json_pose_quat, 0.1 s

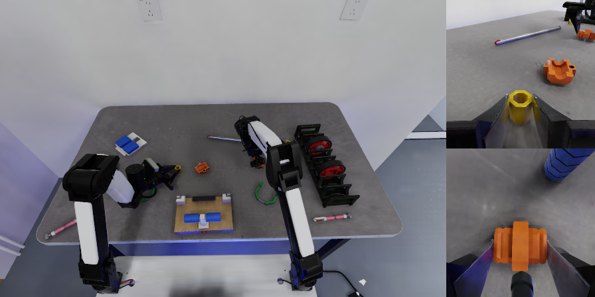R 464 -218 22, 4 -33 -94, -100 -9 -1, 55. L 420 144 33, 67 -70 -27, -72 -69 0, 26. Camera -126 -53 815, 64 -1 -76, -1 -100 0
{"right": {"position": [0.464, -0.218, 0.022], "rotation": [0.111, 0.728, -0.664, 0.129], "gripper": 0.055}, "left": {"position": [0.420, 0.144, 0.033], "rotation": [0.238, 0.732, -0.313, 0.557], "gripper": 0.026}}

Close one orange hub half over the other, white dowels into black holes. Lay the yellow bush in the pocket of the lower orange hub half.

{"right": {"position": [0.463, -0.214, 0.040], "rotation": [0.114, 0.728, -0.664, 0.128], "gripper": 0.014}, "left": {"position": [0.419, 0.144, 0.048], "rotation": [0.241, 0.742, -0.293, 0.553], "gripper": 0.000}}
